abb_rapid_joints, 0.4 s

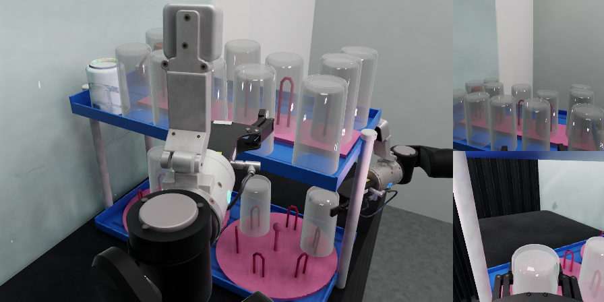R joints -20 37 -12 -109 31 -10 45, 328 -66 151, 43 90 0, 90 -43 -1, 55. L joints 2 62 -20 -111 -69 27 -56, 397 181 421, 34 -94 0, -94 -34 0, 71. Camera 165 589 631, 44 -75 -49, -86 -50 0
T_ROB_R: MoveAbsJ [-20.4,37.1,-11.7,-109.1,30.8,-9.6,45.3], vmax, fine, tool0;
T_ROB_R: g_MoveTo 55.4;
T_ROB_L: MoveAbsJ [1.9,62.2,-20.4,-110.9,-68.5,27.3,-56.0], vmax, fine, tool0;
T_ROB_L: g_MoveTo 71.2;

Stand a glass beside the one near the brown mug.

T_ROB_R: MoveAbsJ [-21.4,41.5,-3.8,-115.8,40.1,-2.6,45.7], vmax, fine, tool0;
T_ROB_R: g_MoveTo 42.8;
T_ROB_L: g_MoveTo 71.5;
